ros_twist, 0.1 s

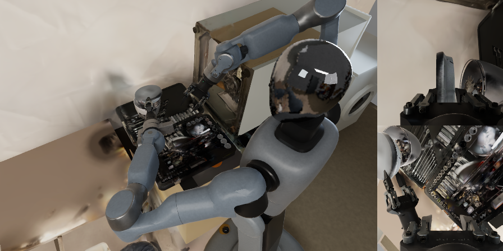R 443 -11 337, 35 37 -86, -83 -32 -47, 49. L 663 22 255, 80 -59 -15, -18 1 -98, 31. Camera -125 568 1133, 46 -48 -75, -72 -69 0

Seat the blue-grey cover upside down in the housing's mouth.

right_twist: {linear: {x: 0.000, y: 0.000, z: 0.000}, angular: {x: 0.00, y: 0.00, z: 0.00}}
right_gripper: {position: 0.050}
left_twist: {linear: {x: 0.060, y: -0.036, z: -0.035}, angular: {x: 0.36, y: -0.20, z: 0.08}}
left_gripper: {position: 0.000}
